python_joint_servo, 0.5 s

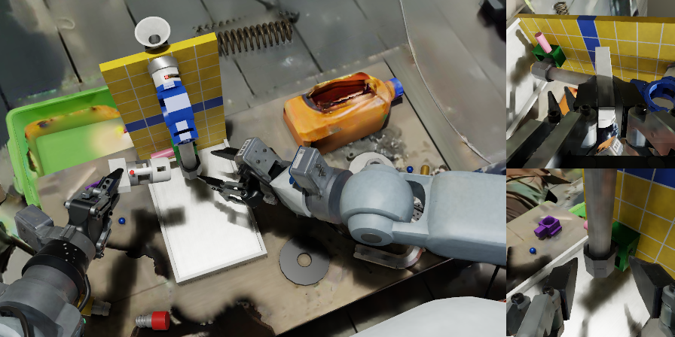R joints -41 33 -29 117 52 -16 14, 462 -48 114, 66 57 -49, 65 -76 1, 46. L joints 64 -32 -10 -135 -142 -12 -35, 440 83 243, 70 -54 -46, 39 -26 89, 12. Camera 100 30 984, 35 -15 -92, -39 -92 0
right.servo_j([-0.716, 0.579, -0.515, 2.047, 0.910, -0.283, 0.251])
right.gripper.move(0.046)
left.servo_j([1.119, -0.551, -0.177, -2.361, -2.476, -0.205, -0.619])
left.gripper.move(0.012)

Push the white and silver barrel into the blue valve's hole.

left.servo_j([1.006, -0.773, -0.283, -2.298, -2.673, -0.347, -0.817])
left.gripper.move(0.000)
